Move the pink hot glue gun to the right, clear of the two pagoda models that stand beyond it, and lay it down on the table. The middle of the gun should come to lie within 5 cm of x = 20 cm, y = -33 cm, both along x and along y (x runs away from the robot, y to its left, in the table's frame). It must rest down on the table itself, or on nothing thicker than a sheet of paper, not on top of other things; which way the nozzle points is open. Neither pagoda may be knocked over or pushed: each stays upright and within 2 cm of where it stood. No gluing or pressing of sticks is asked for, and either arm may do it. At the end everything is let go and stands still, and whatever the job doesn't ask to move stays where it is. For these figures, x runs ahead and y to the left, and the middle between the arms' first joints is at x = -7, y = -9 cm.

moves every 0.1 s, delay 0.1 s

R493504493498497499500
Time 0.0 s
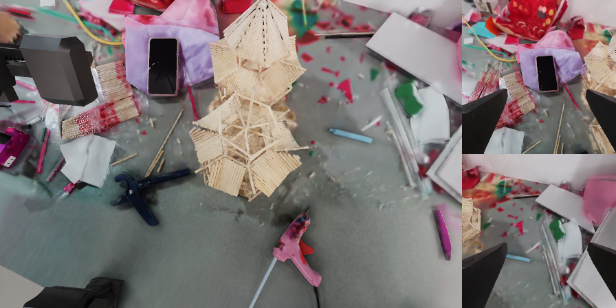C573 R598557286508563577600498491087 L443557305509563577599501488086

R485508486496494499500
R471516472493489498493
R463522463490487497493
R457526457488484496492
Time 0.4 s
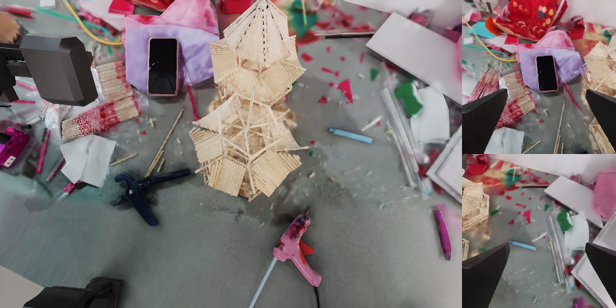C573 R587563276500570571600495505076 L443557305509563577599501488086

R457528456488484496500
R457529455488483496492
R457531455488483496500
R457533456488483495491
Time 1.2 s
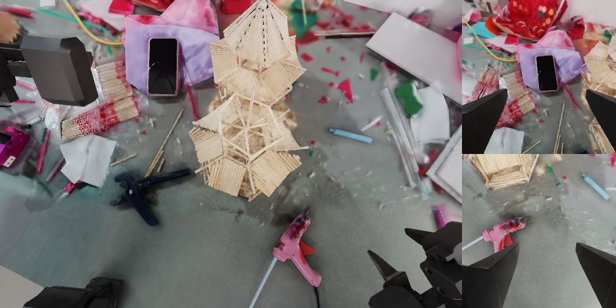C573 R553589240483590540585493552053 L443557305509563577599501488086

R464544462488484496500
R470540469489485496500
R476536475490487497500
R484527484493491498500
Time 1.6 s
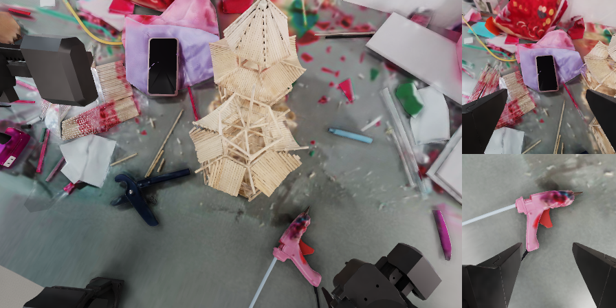C573 R541605227483596522573497568054 L443557305509563577599501488086

R489520489496494499500
R495509495498497500500
R498503498
hold
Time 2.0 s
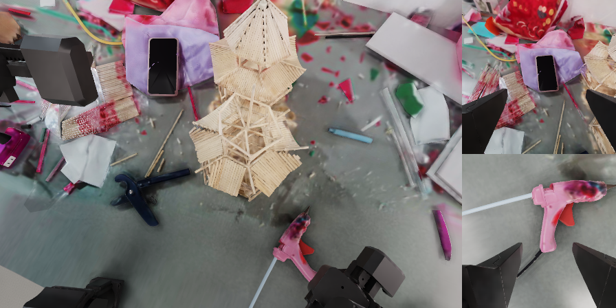C573 R539611224483597517569499572054 L443557305509563577599501488086

hold
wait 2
R499511503500501499500
R498523506
R498531506
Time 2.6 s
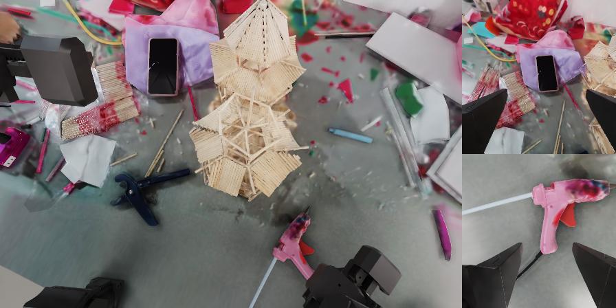C573 R539615225483597517570499572054 L443557305509563577599501488086

R499533504501501500500
R500526502
R499517501
R500510501
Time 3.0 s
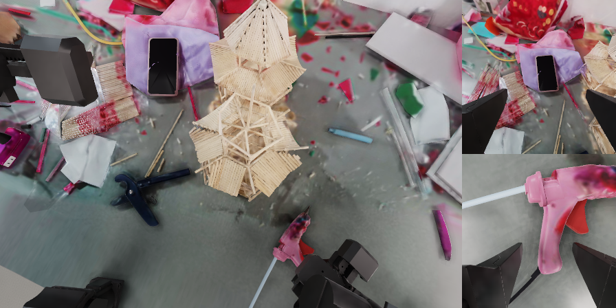C573 R539625225484597518570499572054 L443557305509563577599501488086

R500507500
R500503500500500501460
R500501500500500500460
R499499500500500500461
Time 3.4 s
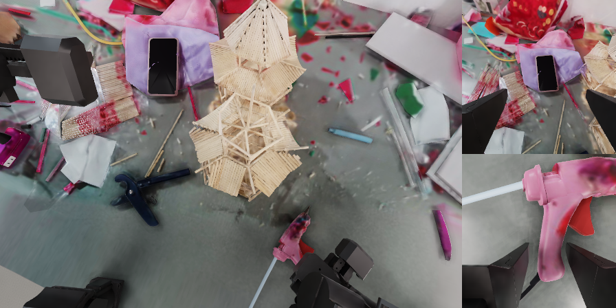C573 R539627225483597518570499571022 L443557305509563577599501488086

R499499500500500500479
R500500500500500500480
R500499500500500500480
R500499500500500500480
hold
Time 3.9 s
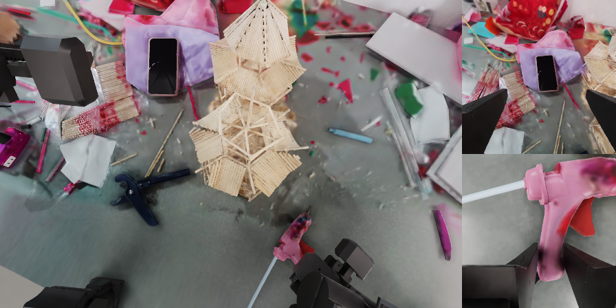C573 R539627225484597518570499572021 L443557305509563577599501488086

hold
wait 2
R500493500
R500485501
R502476503
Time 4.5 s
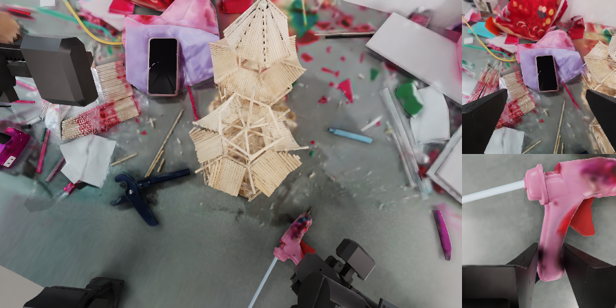C573 R539624225484597518570499571021 L443557305509563577599501488086

R506472504
R507478504
R506485505
R503494503
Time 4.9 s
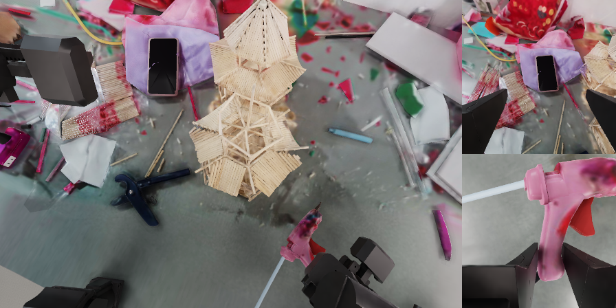C573 R541616227484597518570499571021 L443557305509563577599501488086

R500497501
hold
hold
hold
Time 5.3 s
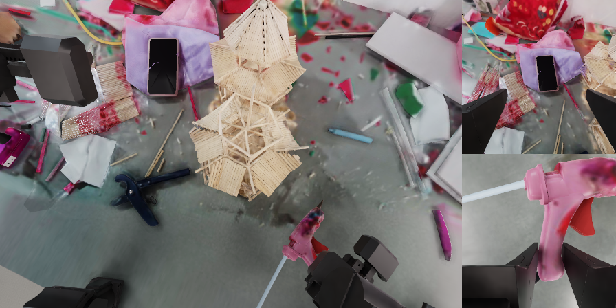C573 R541615228483597518570499572021 L443557305509563577599501488086

hold
R507499505500502500490
R515499510500504500490
R529498519500509500490
R538498526500513500490
R543499531500515500490
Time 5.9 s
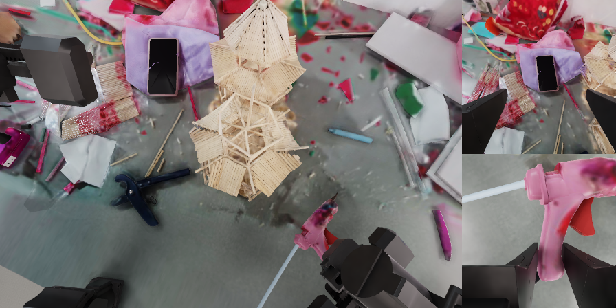C573 R551614235485597519578500563021 L443557305509563577599501488086

R543500531500514500490
R544504531500512500490
R544506531500510500490
R538514528500506500490
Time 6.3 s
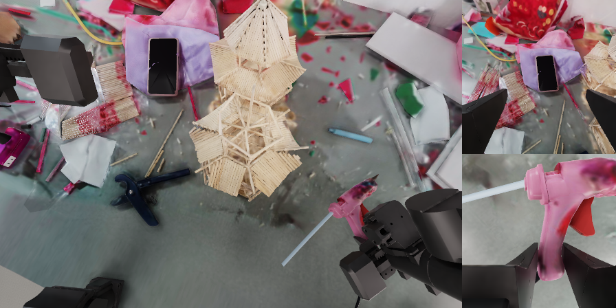C573 R568615247488597521588500548021 L443557305509563577599501488086

R533520524500503500490
R519522514
R509521506
R502516501
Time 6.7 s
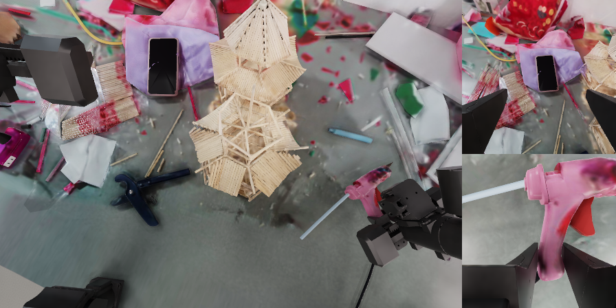C573 R577623254489597521589500546021 L443557305509563577599501488086

R501511501
R500507501
R500506500
R500503500
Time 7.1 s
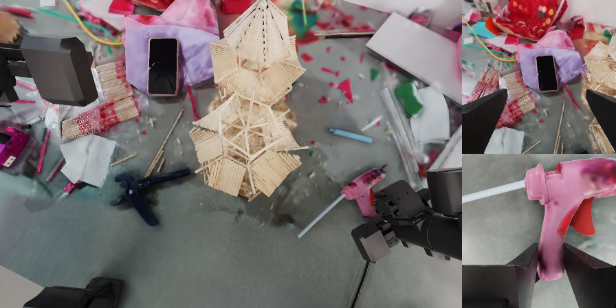C573 R577627254488597522589500545021 L443557305509563577599501488086

hold
hold
hold
hold
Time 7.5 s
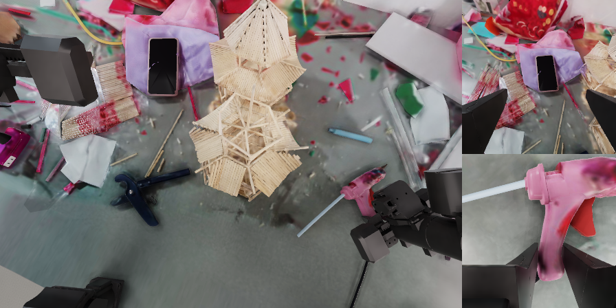C573 R577627254488597522589501546020 L443557305509563577599501488086

hold
hold
hold
hold
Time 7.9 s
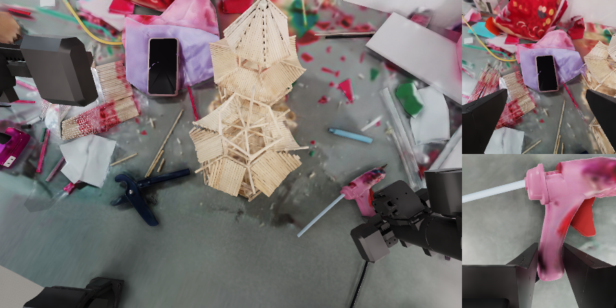C573 R577627254488597522589501546020 L443557305509563577599501488086

hold
R500500499500500500535
R500500500500500500535
R500500500500500500531
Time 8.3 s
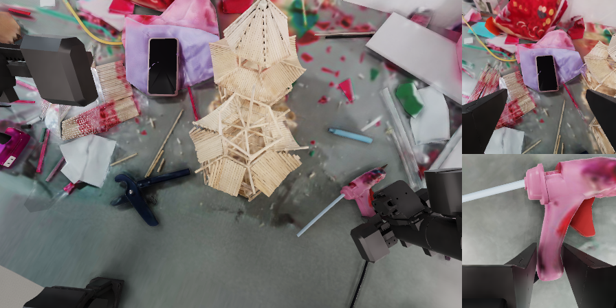C573 R577627254488597522589501546044 L443557305509563577599501488086

R500501499500500500510
hold
hold
hold
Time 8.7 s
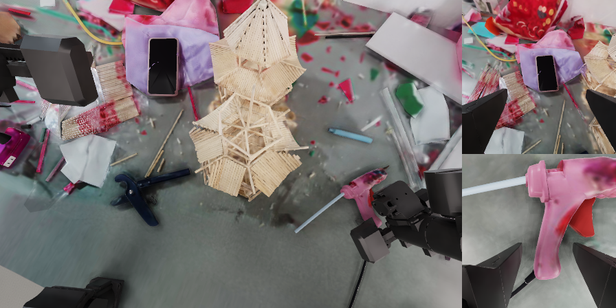C573 R577627254488597522589500546055 L443557305509563577599501488086

hold
R500492500
R500484500
R501470499
R502462495
R503462493
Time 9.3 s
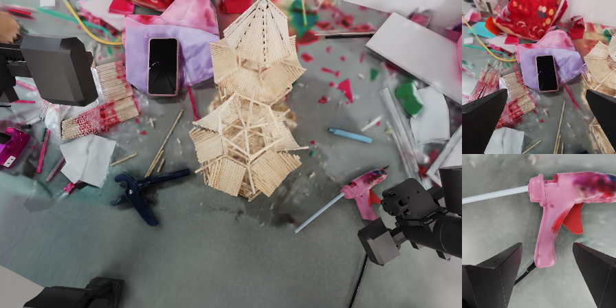C573 R578617253489597522589500546055 L443557305509563577599501488086

R504467491
R504476493
R503483495
R501493498
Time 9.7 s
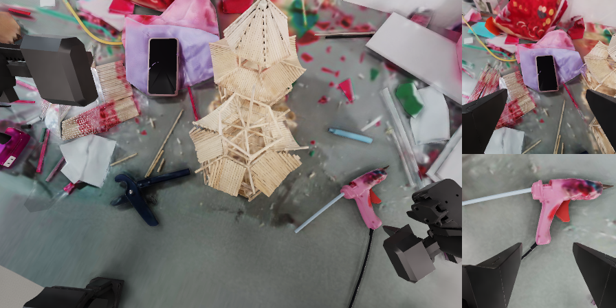C573 R579607251488597522589500545054 L443557305509563577599501488086

R500497499
hold
hold
hold
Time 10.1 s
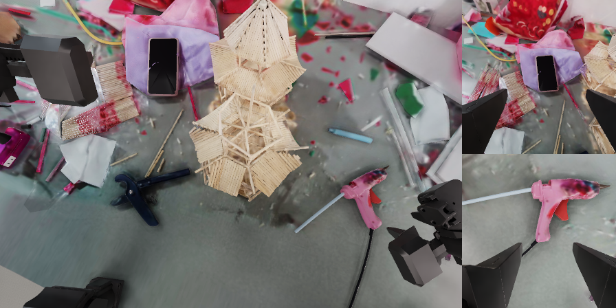C573 R579606250488597522589500546054 L443557305509563577599501488086

hold
hold
hold
hold
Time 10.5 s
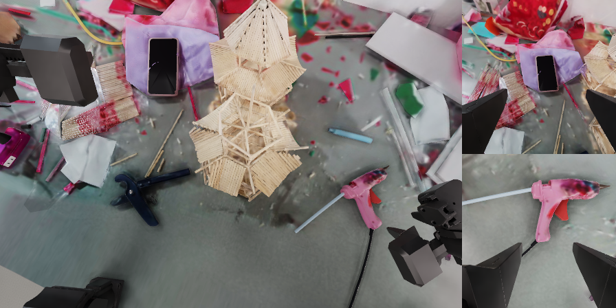C573 R579606250488597522589500546054 L443557305509563577599501488086

hold
hold
hold
hold
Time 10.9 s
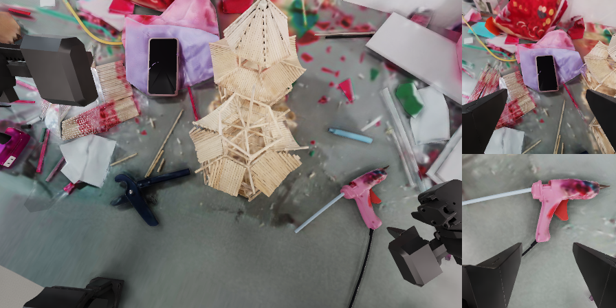C573 R579606251488597522589500546054 L443557305509563577599501488086

hold
hold
hold
hold
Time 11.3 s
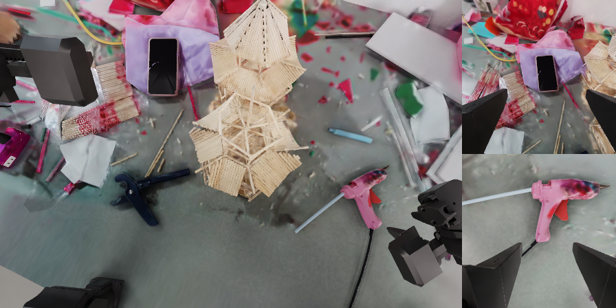C573 R579606251488597522589500546054 L443557305509563577599501488086

done
